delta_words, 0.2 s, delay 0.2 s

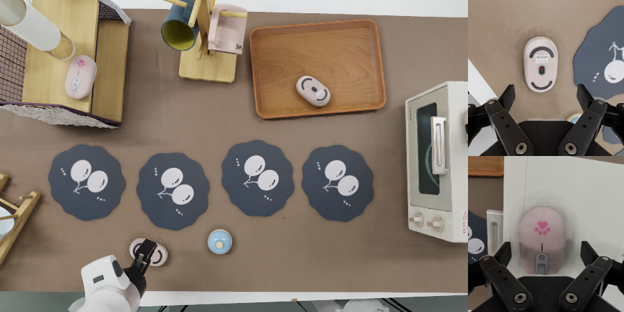R 546 625 106, 1 100 0, 99 -1 12, 88. L -207 777 -209, 6 99 16, 37 -17 91, 88. Camera 851, 1 100 7, 100 -1 0

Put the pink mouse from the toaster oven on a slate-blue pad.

R down 17 near 2 tipaway 0 L right 3 up 1 away 1 tipaway 0
